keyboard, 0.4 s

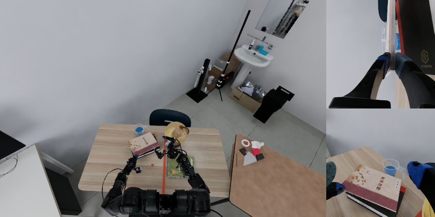R -4 920 423, -77 5 64, 64 -2 77, 93. L -180 1132 401, 40 19 90, -8 98 -18, 4. Camera 1253, 2 79 62, 100 -3 0

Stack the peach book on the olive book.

L> d13 s10 e2 x4
